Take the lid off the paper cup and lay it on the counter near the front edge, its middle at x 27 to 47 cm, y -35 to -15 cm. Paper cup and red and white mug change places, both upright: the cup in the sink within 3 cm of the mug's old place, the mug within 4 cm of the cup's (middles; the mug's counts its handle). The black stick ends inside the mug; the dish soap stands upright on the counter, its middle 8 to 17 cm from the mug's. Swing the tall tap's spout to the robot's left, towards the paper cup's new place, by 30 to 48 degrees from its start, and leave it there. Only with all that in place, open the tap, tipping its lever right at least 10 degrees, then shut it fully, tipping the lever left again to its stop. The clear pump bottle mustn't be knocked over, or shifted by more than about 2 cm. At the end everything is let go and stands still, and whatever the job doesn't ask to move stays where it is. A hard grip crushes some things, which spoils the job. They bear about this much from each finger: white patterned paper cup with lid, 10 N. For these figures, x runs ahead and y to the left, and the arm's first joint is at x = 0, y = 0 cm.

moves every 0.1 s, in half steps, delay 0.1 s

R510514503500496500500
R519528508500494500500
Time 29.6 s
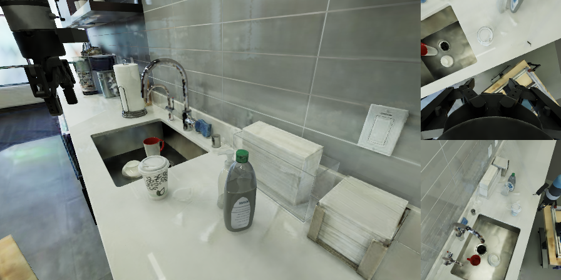C527 R415537365503600500523499403085

R544564517500486502500
R567596524500478502500
R589626531499472504500
R601644534499468504500
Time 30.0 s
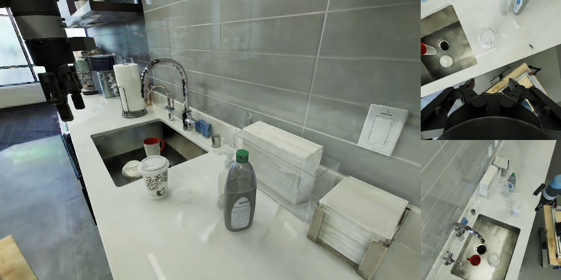C527 R419542367503600500528499404085

R607656537499466504500
R609660537499464506500
R605654535499466506500
R599646532499466506500
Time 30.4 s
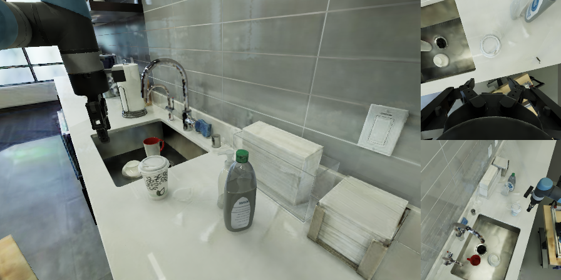C527 R432559371502600500541499409085

R578620527499474504500
R559596519499480504500
R538564511500486502500
R521542505500492502500
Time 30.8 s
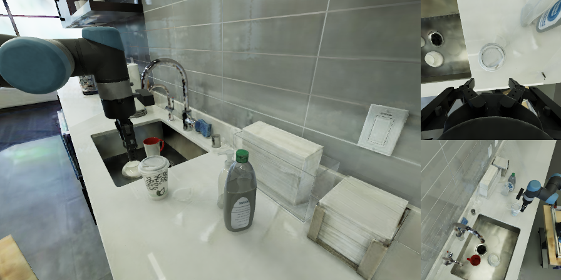C527 R442572375501600500551500414085

R510526503
R502516500
R500512498
R498508498
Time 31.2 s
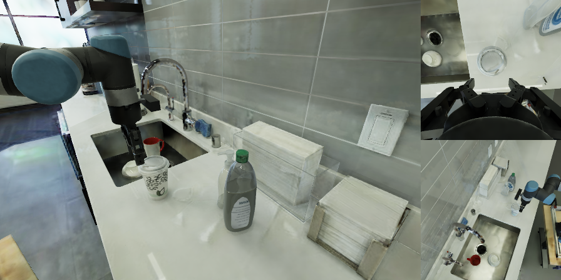C527 R445577376501600500554500416085

R498508498
R498506498
hold
hold
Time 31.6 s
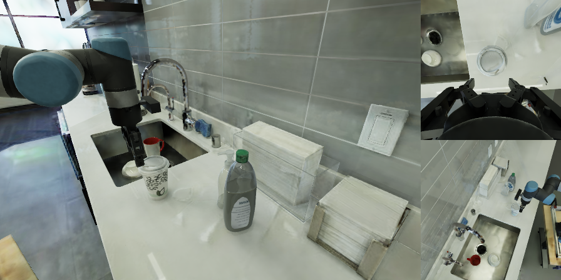C527 R445578375500600500554500416085

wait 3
R502510502
R502522502
R504544503
R506562503
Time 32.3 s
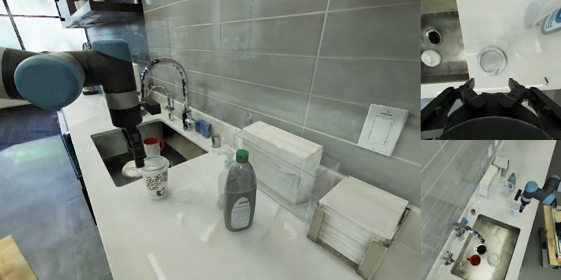C527 R445579375500600500554500416085

R511564507
R515560508
R517544510
R520530512
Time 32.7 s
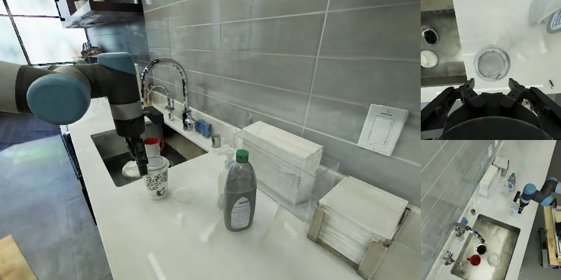C527 R446586376500600500554500416085

R515518508
R509510507
R507504505
R504500503
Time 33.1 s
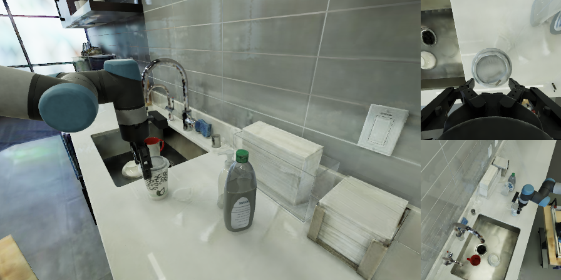C527 R448589377500600500554500416085

R502498504
R502498504
R502496502
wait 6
R498500500500500500493
R498500500500500500493
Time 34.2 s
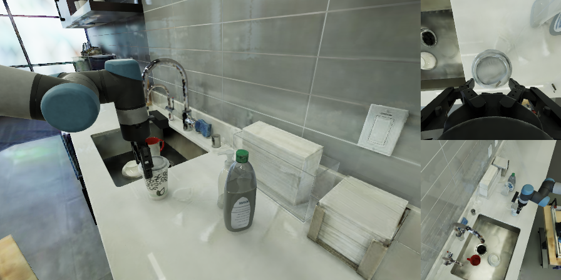C527 R448589377500600500554500416085

R498500500500500500493
hold
hold
hold
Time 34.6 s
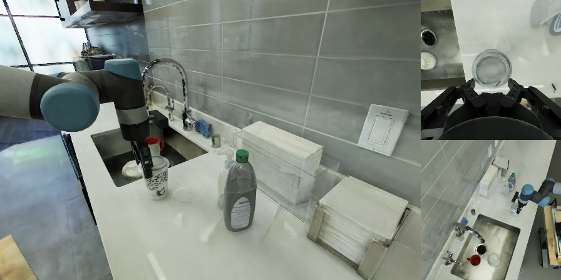C527 R448589377500600500554500416081

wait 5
R500494500
R500484500
R500470500
R502454500
R502454500
R502456502
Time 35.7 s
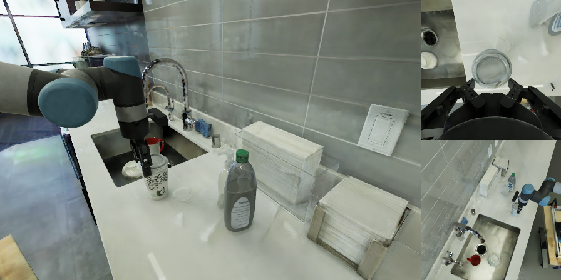C527 R448586377500600500554500416081

R502468502
R504478501
R504486501
R504490501
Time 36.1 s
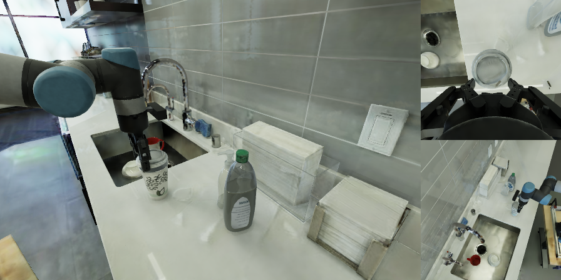C527 R447583377500600500554500416080

R504492501
R504494501
R502494500
R502496500
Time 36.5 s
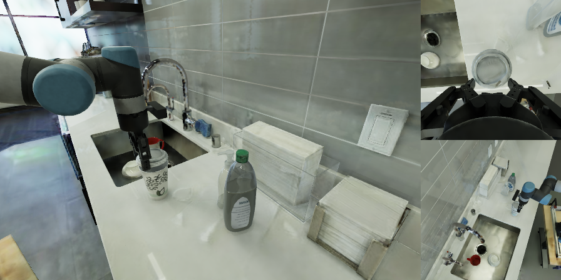C527 R448582377500600500554500416080

hold
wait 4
R498496486
R495492472
R490482437502500498500
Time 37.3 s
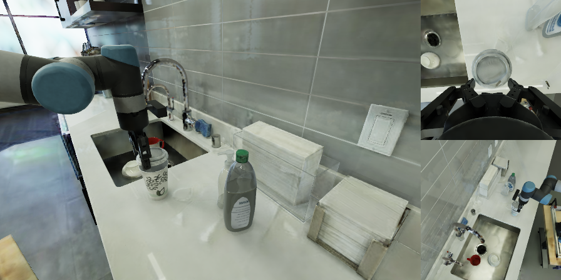C527 R448581377500600500554500416080

R484476401503502496500
R480492371503502494500
R479510351503502494500
R481550351
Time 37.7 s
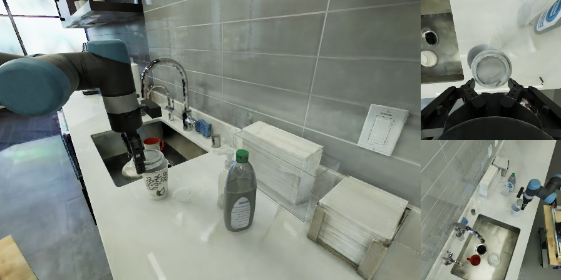C527 R447579367502600501553500415080

R484584359
R491620382500500502500
R494644404
R497658430497498506500
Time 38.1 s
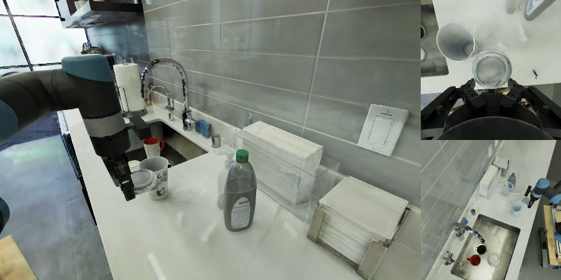C527 R446586350504600502553500415080

R500664450497498508500
R498648468497498506500
R498630480497500506500
R497598488
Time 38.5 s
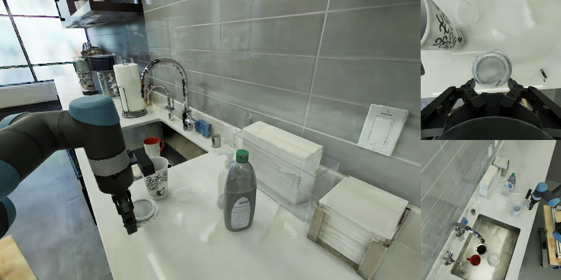C527 R446603343502600501554500416080

R495572493
R496546497
R496528499
R496518499
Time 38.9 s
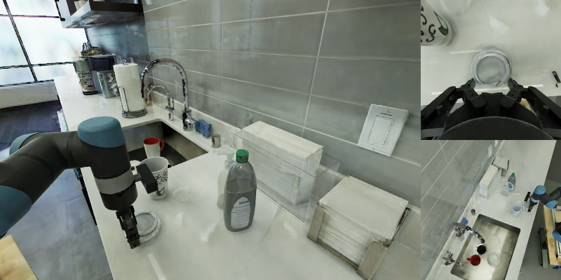C527 R446614342500600500553500415080

R496512499
R496508499
R498506498
R498504500
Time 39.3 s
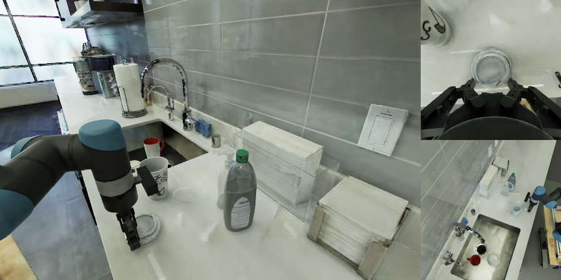C527 R446615342500600500553500415080

hold
hold
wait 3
R500498500500500500505
R500498500500498500505
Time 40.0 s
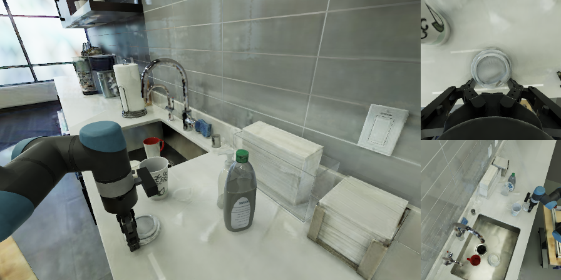C527 R445616342499600500553500415080

R500498500500498500505
R500498500500498498505
hold
hold
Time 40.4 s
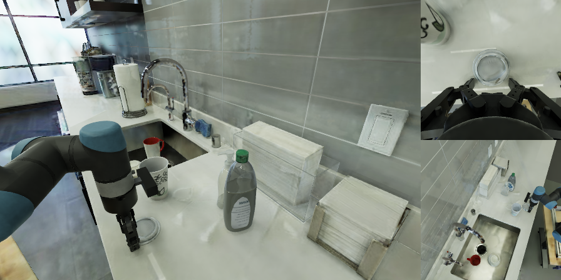C527 R445616342499600500554500416085

hold
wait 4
R500484500
R500468500
R494434517507498491500
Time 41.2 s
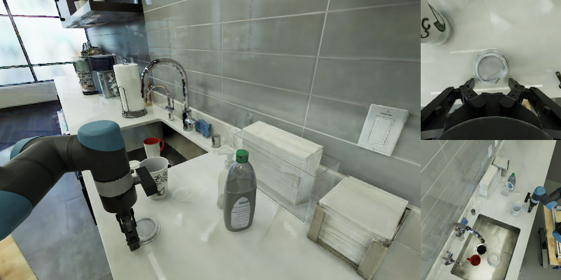C527 R445615342500600500554500416085

R490406535514496480500
R478396569529492460500
R468394599541488442500
R469398623552484429500
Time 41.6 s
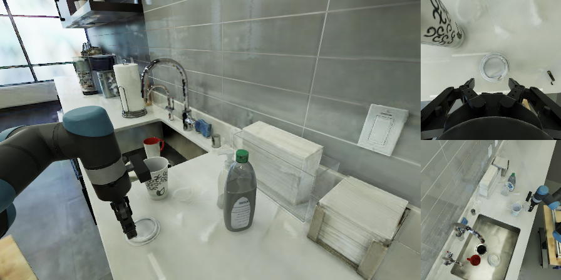C527 R444606345508600505555500417085

R473402638559482420500
R491410638559484422500
R509416634557486426500
R517432607547490442500
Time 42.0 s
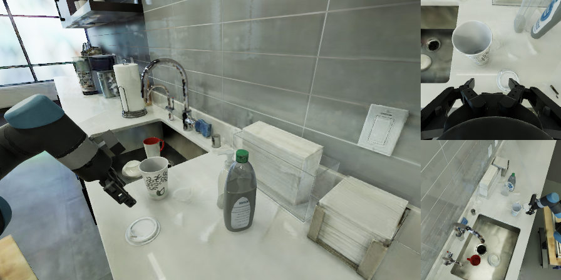C527 R442595361537589528561500420085

R521448584537494455500
R515466555525496471500
R510480533514498484500
R504490518507498491500
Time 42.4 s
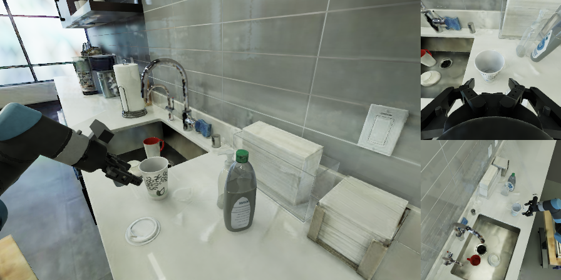C527 R444588372553573543563500422085

R503496510
R500500504
hold
hold
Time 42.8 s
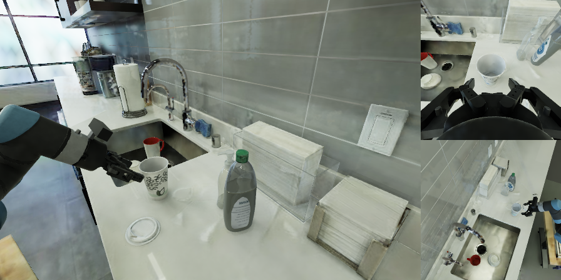C527 R445586373555571545564499423085

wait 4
R504510503
R509520505
R520540516
R531558524
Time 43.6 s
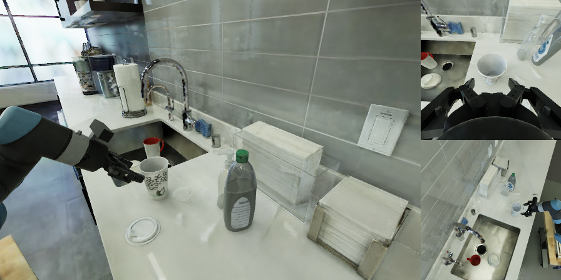C527 R445587374555571545564500423085

R540560533
R549556540
R545542537
R540528533
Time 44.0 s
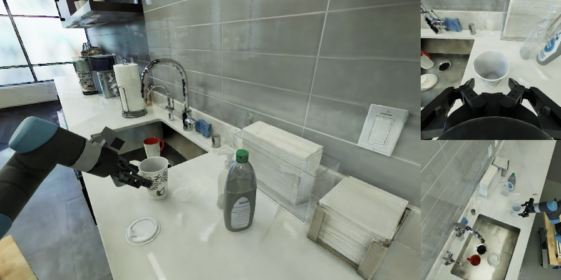C527 R449595377554571545564500423085

R529516523
R520506516
R513500508
R509498505
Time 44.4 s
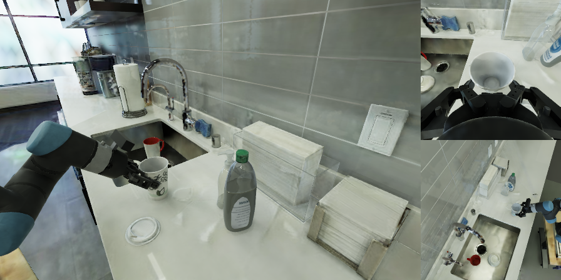C527 R453598380554571545564500423085

R506496503
R504496501
R504496501
R502496500
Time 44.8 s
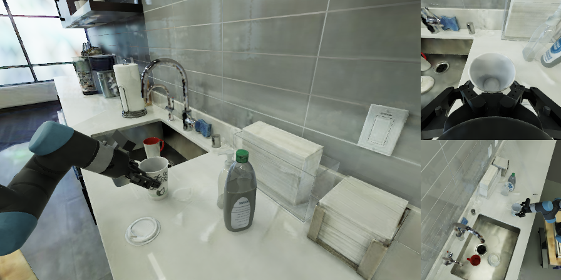C527 R453598381554571545564500423085

hold
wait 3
R500500500500500500495
R500500500500500500495
R500500500500500502495
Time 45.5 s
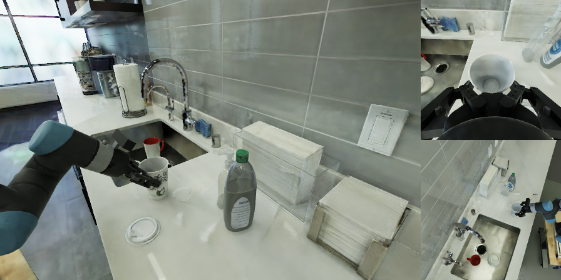C527 R453597381555571545564499423085

hold
hold
hold
hold
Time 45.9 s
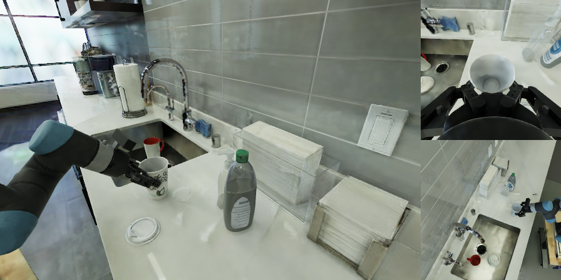C527 R453597381554571545564500423080

hold
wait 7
R500490500
R500480500
R500462500
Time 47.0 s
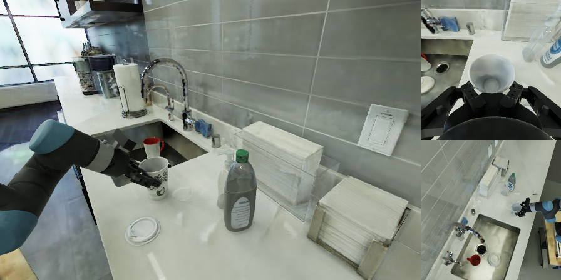C527 R453597381554571545564500423080

R500448500
R500448500
R500452500
R500466500
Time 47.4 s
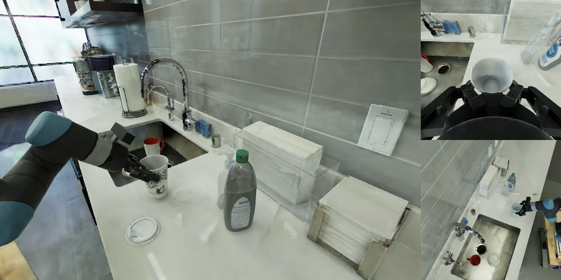C527 R454592381554571545564500423080

R498478500
R498488500
R498494500
hold
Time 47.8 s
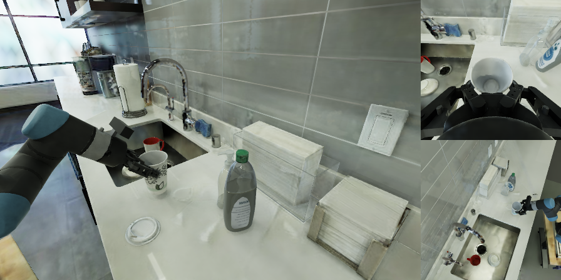C527 R454589381554571545564500423080

hold
hold
hold
hold
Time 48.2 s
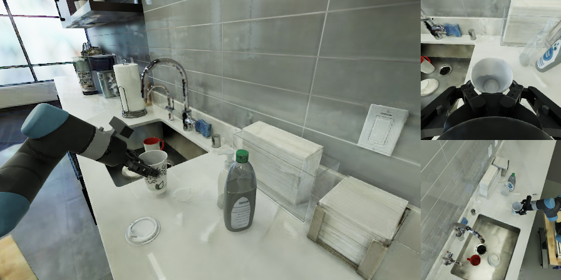C527 R453588381554571545564500423080

R510500513
R517500526
R540502564
R560502595
R578502623
R591504644
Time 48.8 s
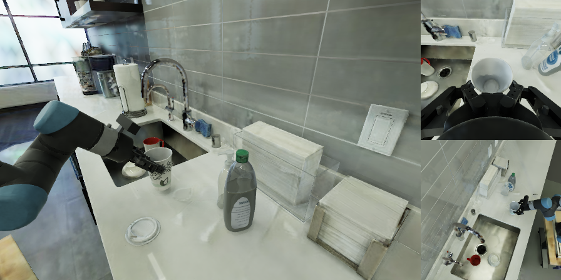C527 R457588387554571545564500423080

R598504655
R601506661
R596510657
R591514650
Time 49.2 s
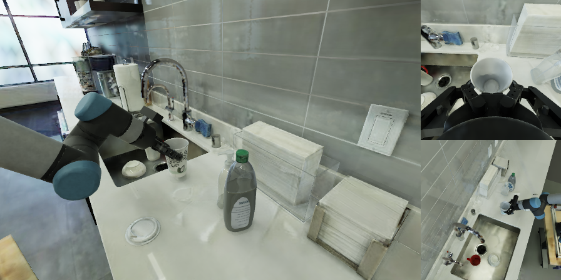C527 R467588402554571545564500423080

R568534612
R546552577
R526556545
R513552523
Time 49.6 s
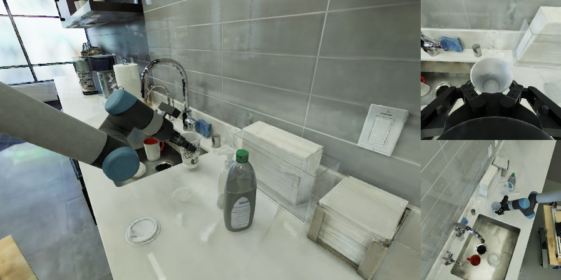C527 R478591419554571545564500423080

R507538511
R504524503
R502516502
R502510500
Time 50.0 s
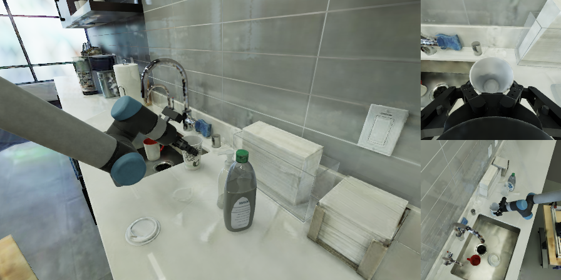C527 R479595421554571545564500423080

R500508500
R500506500
R500506500
R500504500
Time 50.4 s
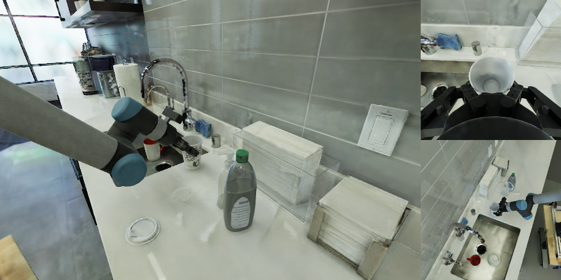C527 R479596421554571545564500423080

hold
hold
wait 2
R500500500500500500505
R500500500500500500505
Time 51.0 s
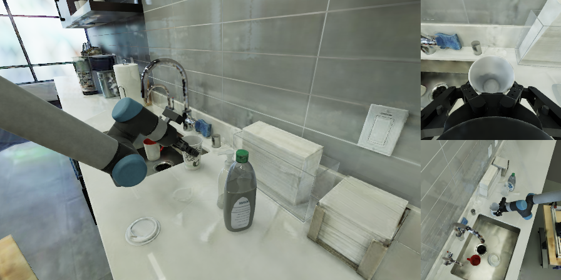C527 R479596421554571545564500423080

R500500500500500500505
R500500500500500500505
hold
hold
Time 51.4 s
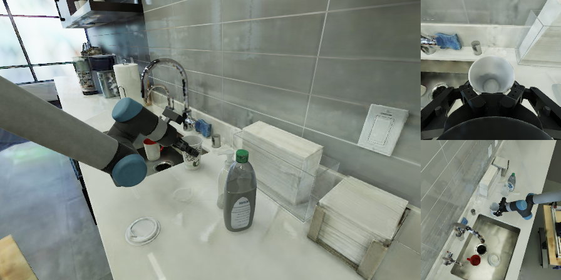C527 R479596421554571545564500423085

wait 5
R489492491
R477484481
R467444474
R460408469
R438386488
R416376508500498498500
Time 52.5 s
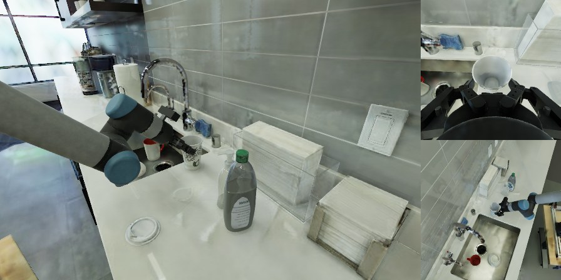C527 R476591419554571545564500423085

R387390534498496498500
R364408555498494498500
R350430575498492498500
R343450586498490498500
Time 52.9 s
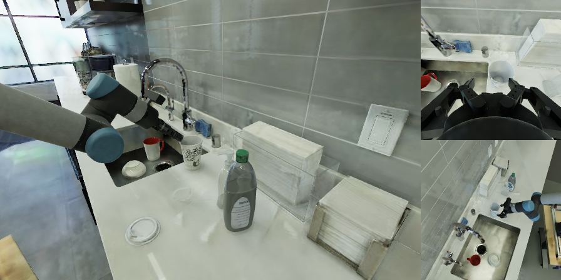C527 R463579422554572545565499424085

R343470598496490499500
R344488606496488499500
R349506614496488499500
R354522619496486499500
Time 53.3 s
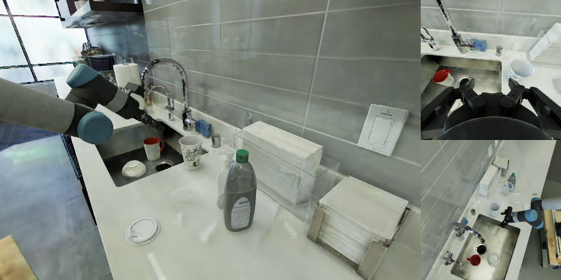C527 R445575433552572546568498427085

R363540626496486500500
R369552629494484501500
R378564634494484501500
R384572635492484501500
